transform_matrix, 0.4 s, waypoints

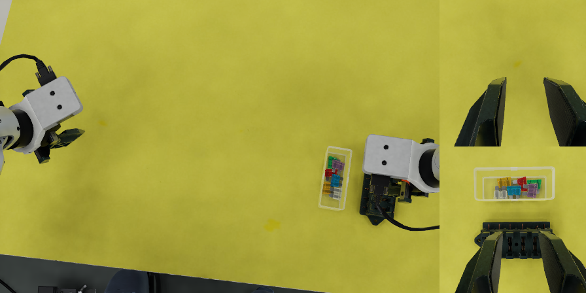R 280 -242 80, 4 42 -91, 100 -9 0, 30. L 320 199 94, 33 -44 -83, -84 -54 -4, 31. Camera 106 -26 992, 21 2 -98, 8 -100 0
right matrix: 0.082 0.996 0.039 0.280 0.902 -0.091 0.422 -0.242 0.423 0.000 -0.906 0.080; gripper: 0.030
left matrix: 0.434 -0.837 0.333 0.320 -0.711 -0.545 -0.444 0.199 0.553 -0.044 -0.832 0.094; gripper: 0.031

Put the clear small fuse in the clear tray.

right matrix: 0.082 0.996 0.043 0.285 0.852 -0.092 0.515 -0.256 0.517 -0.006 -0.856 0.085; gripper: 0.031
left matrix: 0.433 -0.838 0.333 0.320 -0.712 -0.544 -0.443 0.199 0.553 -0.046 -0.832 0.094
